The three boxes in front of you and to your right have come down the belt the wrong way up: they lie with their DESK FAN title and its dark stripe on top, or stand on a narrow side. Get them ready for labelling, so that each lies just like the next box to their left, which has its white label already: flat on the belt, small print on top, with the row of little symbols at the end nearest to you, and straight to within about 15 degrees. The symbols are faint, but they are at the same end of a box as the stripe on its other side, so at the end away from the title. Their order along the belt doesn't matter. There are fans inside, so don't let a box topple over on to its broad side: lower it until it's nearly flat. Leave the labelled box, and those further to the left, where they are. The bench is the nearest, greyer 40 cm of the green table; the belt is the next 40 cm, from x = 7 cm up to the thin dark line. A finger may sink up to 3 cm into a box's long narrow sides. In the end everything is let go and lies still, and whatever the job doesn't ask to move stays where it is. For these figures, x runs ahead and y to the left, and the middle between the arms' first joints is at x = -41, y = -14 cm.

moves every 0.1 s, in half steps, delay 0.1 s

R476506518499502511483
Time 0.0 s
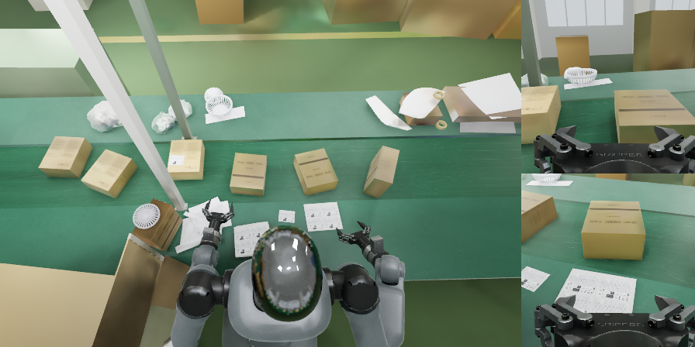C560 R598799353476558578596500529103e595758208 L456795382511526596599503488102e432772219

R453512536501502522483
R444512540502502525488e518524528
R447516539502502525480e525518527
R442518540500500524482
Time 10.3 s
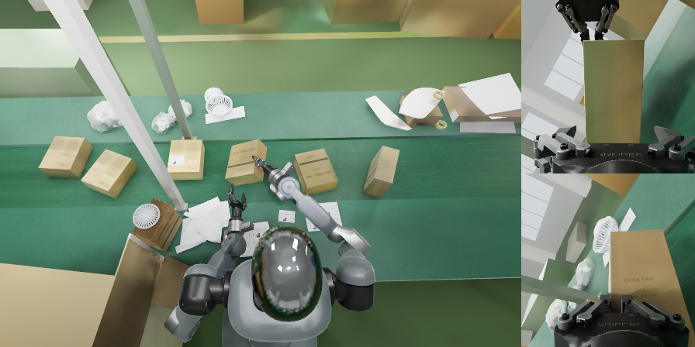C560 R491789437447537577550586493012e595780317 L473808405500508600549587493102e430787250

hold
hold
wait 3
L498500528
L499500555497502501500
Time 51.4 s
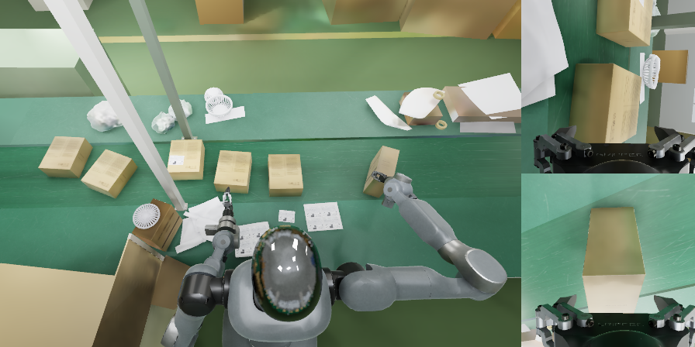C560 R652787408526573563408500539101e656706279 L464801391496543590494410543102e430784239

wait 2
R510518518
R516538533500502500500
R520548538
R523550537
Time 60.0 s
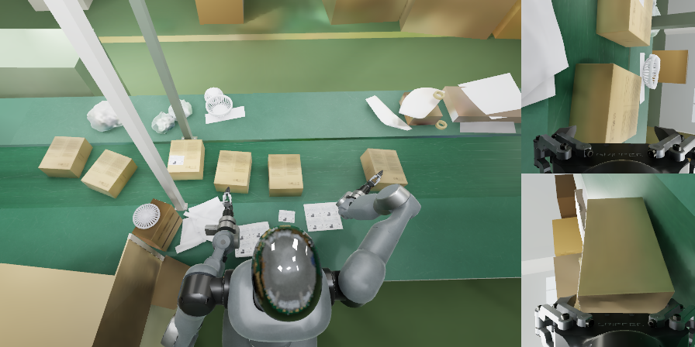C560 R657816426567519572476597497101e624719342 L464801391496543590494410543102e430784239

R482506487492500507500
R466516473482500516500
R458520461480500520500
R458518457483500519500
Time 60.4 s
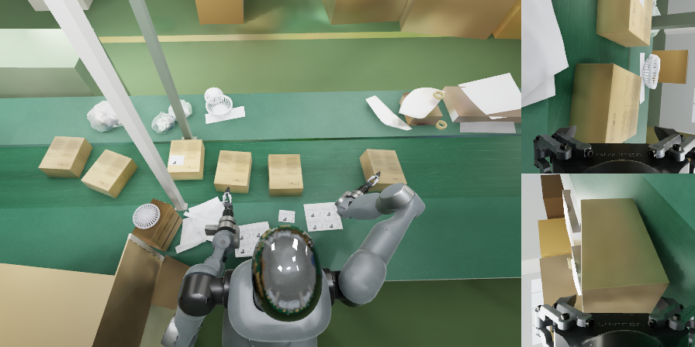C560 R654817424566527570471595491101e625715341 L464801391496543590494410543102e430784239

R458510448485500513500
R456498443488502508500
R463478432489502504500
R469460429492502503500
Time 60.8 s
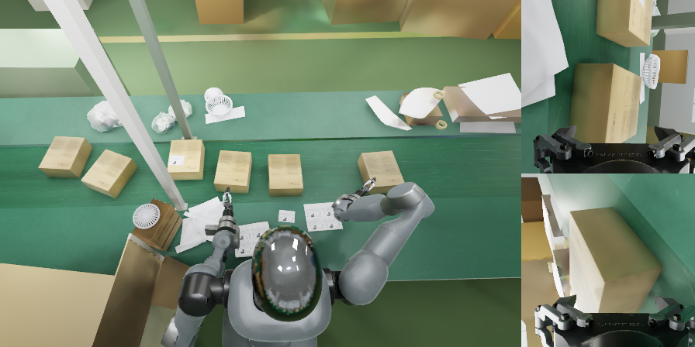C560 R645818414563539567463591482101e629709338 L464801391496543590494410543102e430784239

R485440423492504503500
R491428423490506502500
R497456453493504501500
R496490485
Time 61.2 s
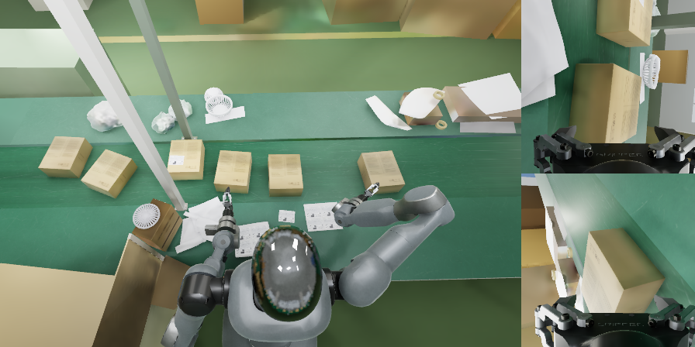C560 R642804399565543562462590478101e636698330 L464801391496543590494410543102e430784239

R501506494
R500504496
R500504496
R500504496
R501504498
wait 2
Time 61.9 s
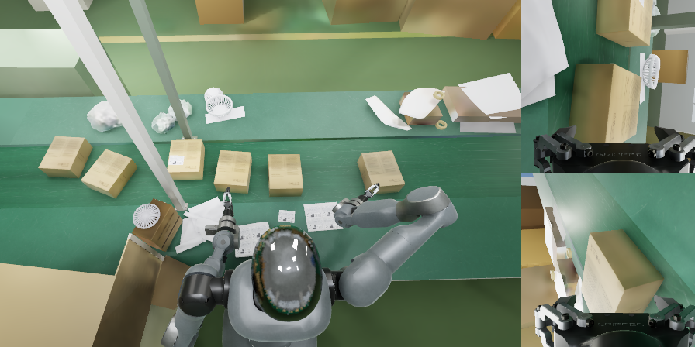C560 R641804398565544562461589477101e637697328 L464801391496543590494410543102e430784239

hold
hold
hold
hold
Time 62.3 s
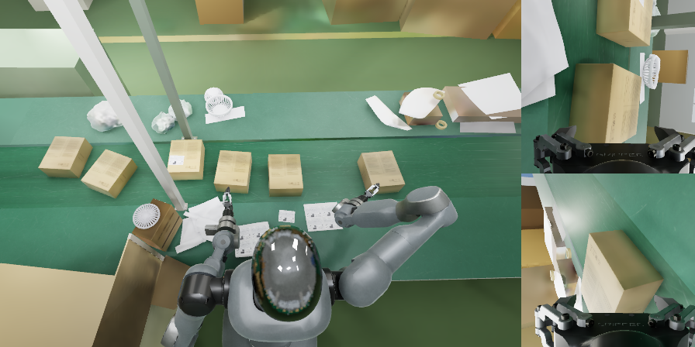C560 R641804398565544562461589477101e637697328 L464801391496543590494410543102e430784239

hold
hold
hold
hold
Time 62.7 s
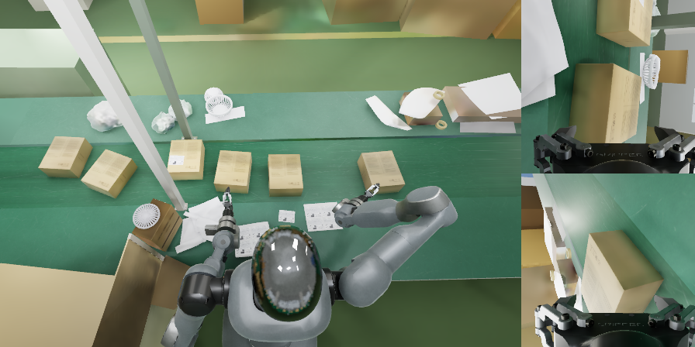C560 R641804398565544562461589477101e637697328 L464801391496543590494410543102e430784239

hold
hold
hold
hold
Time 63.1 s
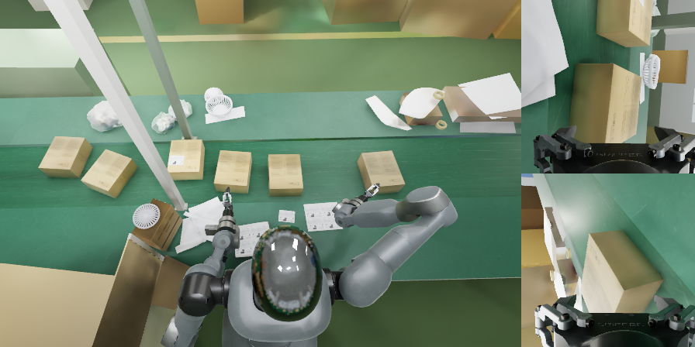C560 R642804398565544562461589477101e637697328 L464801391496543590494410543102e430784239

done
